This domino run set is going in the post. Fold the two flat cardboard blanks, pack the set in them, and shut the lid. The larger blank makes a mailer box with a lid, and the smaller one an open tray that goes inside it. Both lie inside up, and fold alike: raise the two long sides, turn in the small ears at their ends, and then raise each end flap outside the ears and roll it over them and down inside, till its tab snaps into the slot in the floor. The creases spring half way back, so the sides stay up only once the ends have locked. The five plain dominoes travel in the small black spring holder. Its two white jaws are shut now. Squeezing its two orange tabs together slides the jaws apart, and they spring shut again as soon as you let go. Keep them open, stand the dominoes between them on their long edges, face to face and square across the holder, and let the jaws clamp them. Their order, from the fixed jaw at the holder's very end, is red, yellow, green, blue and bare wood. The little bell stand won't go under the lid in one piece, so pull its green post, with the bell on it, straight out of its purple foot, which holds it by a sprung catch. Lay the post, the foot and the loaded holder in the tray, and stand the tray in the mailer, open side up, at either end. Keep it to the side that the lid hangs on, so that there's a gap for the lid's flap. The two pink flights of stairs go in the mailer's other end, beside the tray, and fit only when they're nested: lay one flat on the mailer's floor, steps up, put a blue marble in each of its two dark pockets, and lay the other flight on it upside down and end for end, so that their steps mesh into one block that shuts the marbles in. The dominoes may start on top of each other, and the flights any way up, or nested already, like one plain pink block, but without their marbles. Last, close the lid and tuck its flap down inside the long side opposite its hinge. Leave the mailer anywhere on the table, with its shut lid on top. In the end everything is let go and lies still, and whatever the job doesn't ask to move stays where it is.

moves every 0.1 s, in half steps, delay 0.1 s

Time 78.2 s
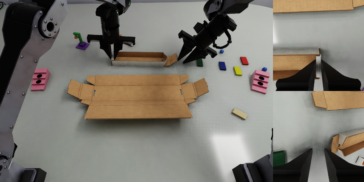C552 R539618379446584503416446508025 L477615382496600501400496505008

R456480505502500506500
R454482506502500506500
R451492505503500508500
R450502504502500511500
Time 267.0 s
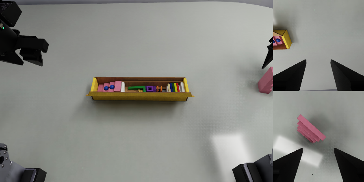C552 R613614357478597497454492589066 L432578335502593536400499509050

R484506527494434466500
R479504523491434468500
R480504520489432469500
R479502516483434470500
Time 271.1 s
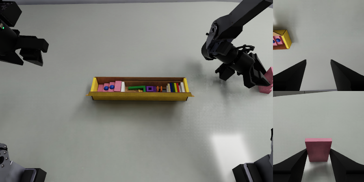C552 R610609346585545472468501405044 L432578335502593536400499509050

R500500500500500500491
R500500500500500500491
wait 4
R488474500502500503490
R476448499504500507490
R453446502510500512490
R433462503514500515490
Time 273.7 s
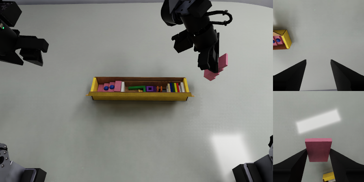C552 R562594346554584490467510406044 L432578335502593536400499509050

R422492501509496525490
R449492502507498515490
R449494502505496516490
R433496500505496523490
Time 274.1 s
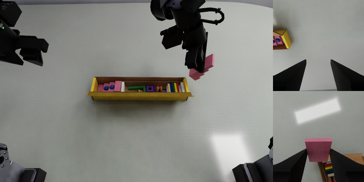C552 R549594346542590493467508406044 L432578335502593536400499509050

R420496502507494526490
R447494503505496516490
R449496502504498517490
R433500500502496522490
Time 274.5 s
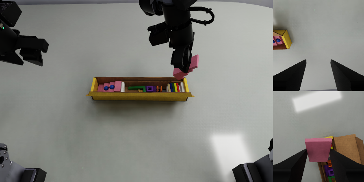C552 R537594345530595497470507405044 L432578335502593536400499509050

R420500502505494526490
R446498501504496517490
R449500502502496518490
R433504500500494522490
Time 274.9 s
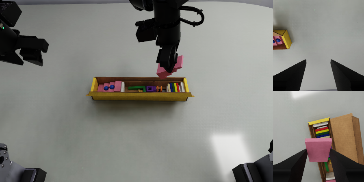C552 R525594346516599500472504404044 L432578335502593536400499509050

R420506502502492525490
R445504500501494516490
R448504500499494517490
R433506500498492523490
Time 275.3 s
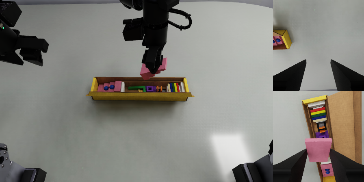C552 R513595345502600500476501403044 L432578335502593536400499509050

R423508502500490526490
R447506499501492516490
R450510499498490516490
R435514499497488521490
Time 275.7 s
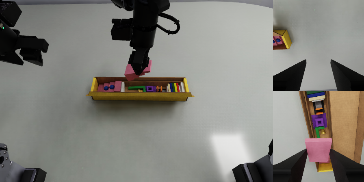C552 R501596345489599499481497402044 L432578335502593536400499509050

R426516500498488523490
R448512498498492516490
R458510498497494514490
R460510500497494514490
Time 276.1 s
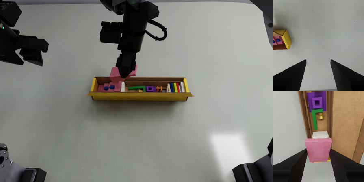C552 R490600345477597496487493401044 L432578335502593536400499509050

R460508500499492513490
R466506498499494510490
R473506498498496508490
R477504501500496507490
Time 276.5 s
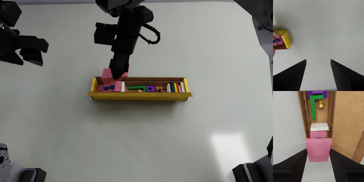C552 R483601345470595494491491401044 L432578335502593536400499509050

R478502500500496507490
R477502498500496507490
R480502499499496506490
R480504499499496506490
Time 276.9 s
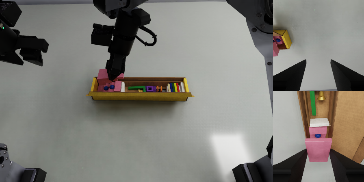C552 R480602345467594493494490401044 L432578335502593536400499509050

R486502500
R490500499
R493498497
R494496499
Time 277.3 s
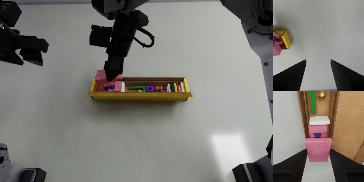C552 R478603345465594492495489401044 L432578335502593536400499509050

R494498499
R494498499
R494498499
hold
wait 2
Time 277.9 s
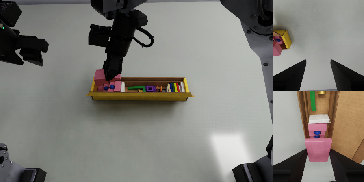C552 R478602345465593492495490401044 L432578335502593536400499509050

hold
R498510501
R498520501
R499530498
R502532496
R500530496498500501490
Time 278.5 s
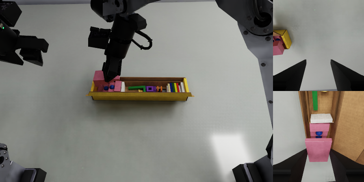C552 R476605346464593493495491401044 L432578335502593536400499509050

R496526498
R494520499500502504490
R494514499500502507490
R500514496497502509490
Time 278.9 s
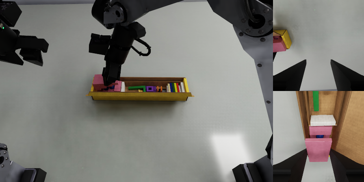C552 R475609346461592493496491400044 L432578335502593536400499509050

R501512497498502511490
R503514498501502509490
R506516501
R504510500
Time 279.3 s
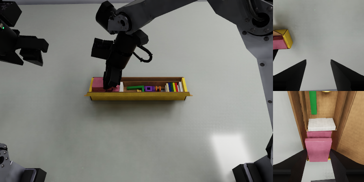C552 R474612345455589493497491400044 L432578335502593536400499509050

R508508497
R511508495
R511506495497502499514
R508504495497502499505
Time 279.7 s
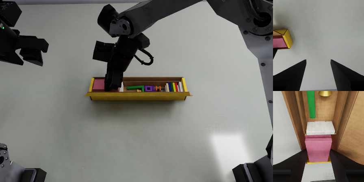C552 R475613344455589493498491400045 L432578335502593536400499509050

R507502496
R506504498
R506504498
R507504500
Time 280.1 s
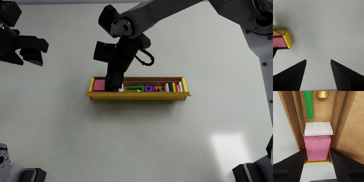C552 R475613344454589492498490401049 L432578335502593536400499509050

R507504500
R506504498
R504502500
R504502500
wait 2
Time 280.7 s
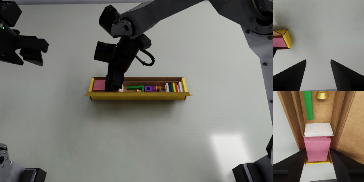C552 R475614344455589492497490401049 L432578335502593536400499509050

hold
hold
R500472500 L515514505495532496509
R500444500 L528526510487562491509
R514418484 L530538514487570487515
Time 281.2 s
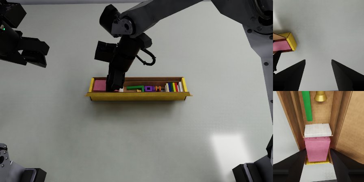C552 R476612343456589491497489401049 L435579335510594532403501525055

R525406472506500501500 L531544515491570482510
R548414450506500498500 L532550517496568479514
R568428432507500496500 L532554517501566476510
R579452416506498494476 L534558516508564471516
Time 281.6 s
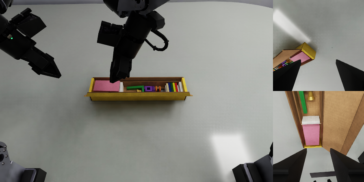C552 R483595337456590495495492400049 L441588338535592516431513571074

R583468411506498494476 L534562516511562469512
R586502409503500493463 L535570513516558466506
R586528411503500493474 L536574515521556463500
R552528445501498494489 L535582513529552460500
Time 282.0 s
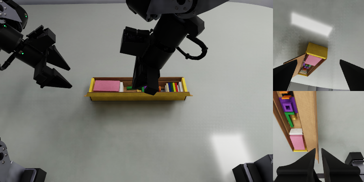C552 R499590321459591499495496400006 L449600343560580505475512596087

R521514477 L535588513532546458500
L519558504515524476500
L505526497498504494500
hold
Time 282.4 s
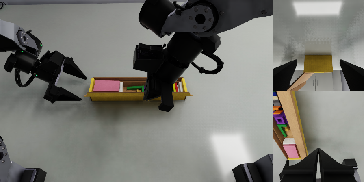C552 R504593316461592498495496400000 L454614344576565498503499600087

L499498503
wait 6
R495516508 L513508499
R493534514502496499500 L527518497502498499500
R497528509 L535520492
R503516501 L536518489
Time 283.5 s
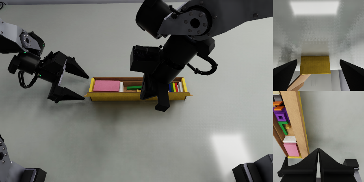C552 R502596318460592499498497400000 L457615346576564501501497600087

R503504501 L535512492
L536508493
L522506493
L508504495
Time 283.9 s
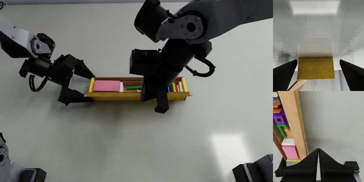C552 R502597317461592498498497400000 L464617345577564501501497600087

L502502496497500499474
L501502497497500499474
L501502497497500499486
L501502497498500501494
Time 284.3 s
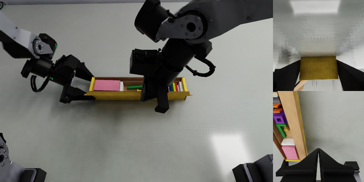C552 R502597318461592498498497400000 L464617345577564501502497600067

L501502497498500501494
L500502500498500501494
R501502523 L500502500500500500504
R500506545
R499506558
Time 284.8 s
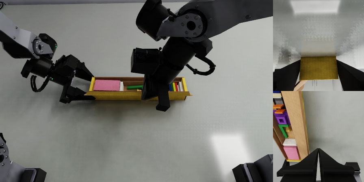C552 R503598320462592499498498400000 L464617345577564501502497600067

R497504559
R499504560
R499504560
R497510559
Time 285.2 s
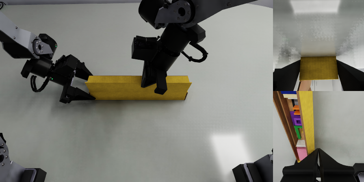C552 R503599332461592499498498400000 L464617345577564501502497600067

R497514559
R498520549
R498522542
R499514524 L500500500500500500521
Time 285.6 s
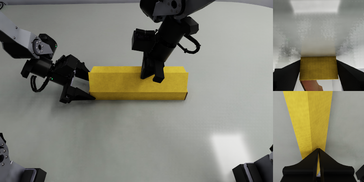C552 R503602342461592498498497400000 L464617345577564501501497600067

R499506513 L500500500500500500521
R499500506 L500498500500500500513
R498500504
hold
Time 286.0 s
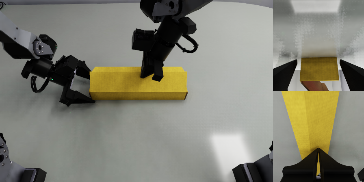C552 R503603343461592498498497400000 L464617344577564500501498600087

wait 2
L471492502
L442486502
L435466506
L447448506
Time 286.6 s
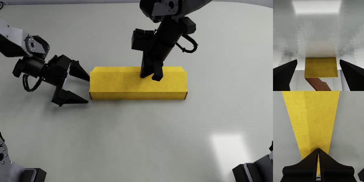C552 R503603344461592498498497400000 L459616344577564499502498600087

L468456506
L493450504506498501500
L508436502507500503500
L514422500508500505500
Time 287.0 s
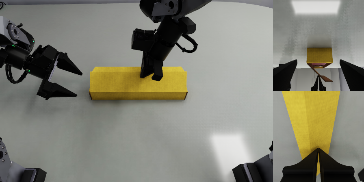C552 R503603344461592498498497400000 L452606344577564501501498600087

L510450501507500503500
L531466499514500507500
L553470494520500513500
L563464490528504513500
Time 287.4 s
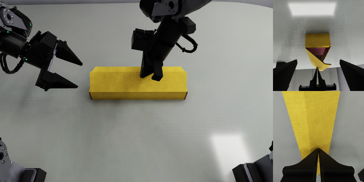C552 R503603344461592498498497400000 L457597344573568506499492600087

L564474492525502513500
L569486493522500512500
L571488492521502510500
L542492492513504506500
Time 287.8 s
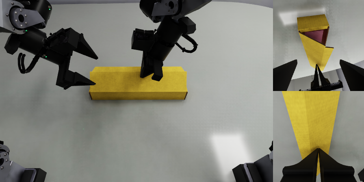C552 R503603344461592498498497400000 L470592344566573517500477597087

L534500497506502501500
L533510503
L539510501
L529512500
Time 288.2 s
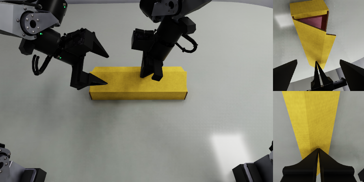C552 R503603344461592498498497400000 L478592344566573521500472596087

L524508501
L520504501
L518504502
L517504504
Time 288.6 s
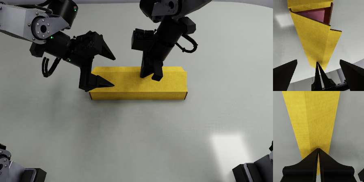C552 R503603344461592498498497400000 L482594343565573520501473596087

L517504504
L517502504
L511502502
L506500501
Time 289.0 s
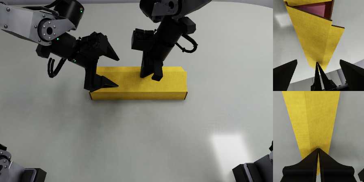C552 R503603344461592498498497400000 L484594344565573520501473596087

hold
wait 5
L503506501516502502500
L503514501529502500500
L501526497524504501500
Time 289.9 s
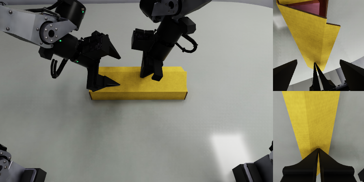C552 R503603344461592498498497400000 L485595345565571525500466594087

L497534499520502501500
L498534501510502501500
L497536495
L497532495
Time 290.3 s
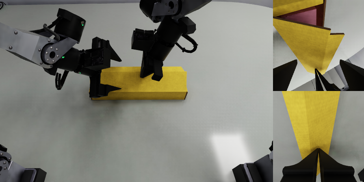C552 R503603344461592498498497400000 L486600346565568533501455589087

L498528494
L497518492500500500489
L497512492498500501489
L498504494500500500482
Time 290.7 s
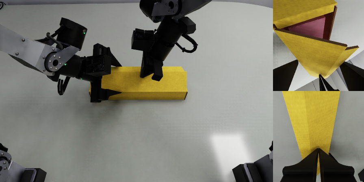C552 R503603344461592498498497400000 L486604345566568533502455589082

L498504494501500502484
L500508493489502502485
R503504501 L500510493477502501489
R502504503 L500514493469502501483
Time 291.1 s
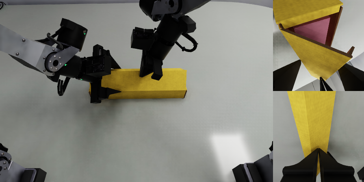C552 R502602344461592498498497400000 L485605345565569531501459591070

R503504501 L500512493469502501485
R503502501 L500512496471502502491
L500512496471500502500
L499508498481500500500
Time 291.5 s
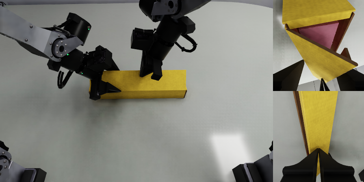C552 R502603345461592499498498400000 L485606344565574516502477597058

R500496496 L498506497493500500500
R498496497 L498502501507500500517
L498496508519500500517
L498494504527502502523
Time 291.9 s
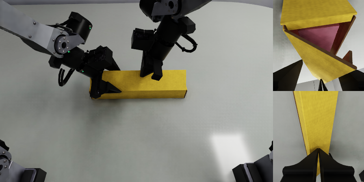C552 R503603345462592499498498400000 L486607345565574515502479598069

L500488500532502501515
L500490493535502499507
L500492488535502499500
L497494485536502501500
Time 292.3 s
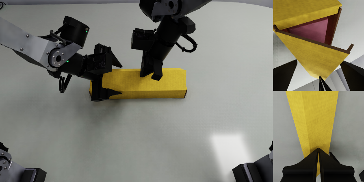C552 R503603345461592499498498400000 L486605346565569532501457590087

L497494485536502501500
L497498488522502500500
L496504491
L498502497
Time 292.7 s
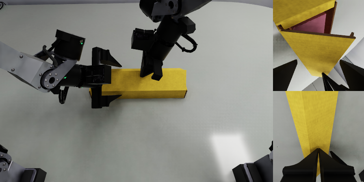C552 R503603345461592499498497400000 L486604344565562544501441581087

hold
hold
L498502504503500501500
L498504508504498500500
L498506504503498501486
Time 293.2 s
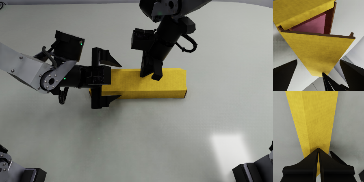C552 R503603345461592499498497400000 L486603345566561545501440580087

L497510495498498501486
L497510492498498501475
L497508492500500500481
L498506494500500500486
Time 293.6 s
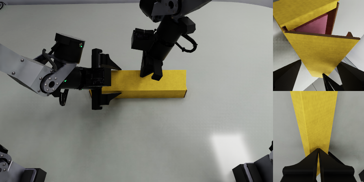C552 R503603345461592499498497400000 L485604344565560546501439579069

L498506497498500501489
L498510497487500501489
L499514498477500501489
L498516501469500501490
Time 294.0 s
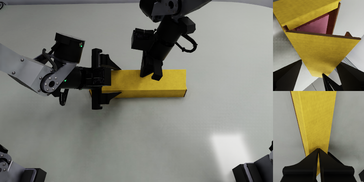C552 R503603345461592499498497400000 L485604345565561545501441581068

L498518501469500501490
R506504506 L498520501471498502490
R510506512 L497520499469498503490
R511506517 L496520498469500503490
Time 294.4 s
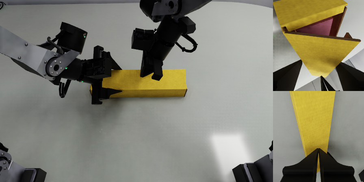C552 R503603345461592499498498400000 L486605346566567533501456590066

R510506515 L495520496471500502490
R507504510 L495518496478498502490
R507502510 L495518496479498504490
R508504512 L495520496477500505490
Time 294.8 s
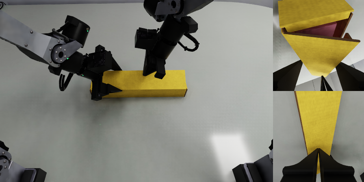C552 R505604347462592499498497400000 L486607346567571523501469595065

R508504512 L495520496479500504490
R504502507 L495520496476500504490
L494522499472500504490
L493520497479500504490
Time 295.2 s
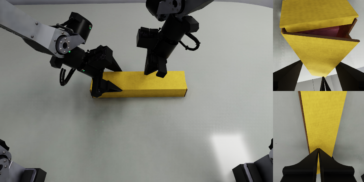C552 R506605348462592499497497400000 L486608346567573512501483598064

L495516496491500504490
L495516496
L495516496
L495516496
L494516494
L494516494
L494516494
L494516494
L494516494
L494516494
L494516494
L494516494
R501508502 L494516494
R502518503 L494516494
R505524504 L494516494
